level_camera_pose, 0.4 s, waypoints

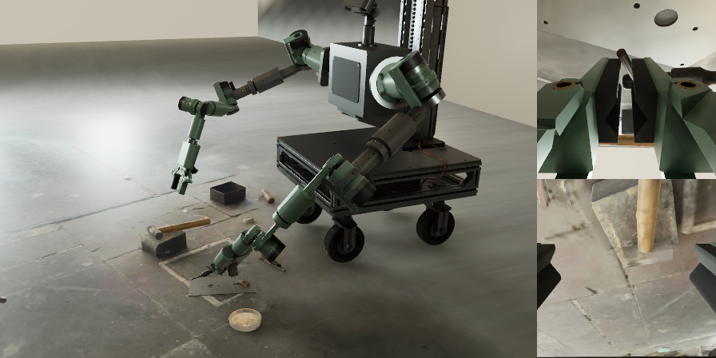R -352 742 1888, -30 91 -28, 48 -11 -87, 75. L -161 884 1541, -35 70 62, -86 2 -51, 6. Camera 946, 0 34 94, 100 0 0
R412685722470591472548489413075 L460721635465570562414502449006

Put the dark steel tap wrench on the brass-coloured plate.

R412686722470591472549489413075 L465729633473570566408502461000
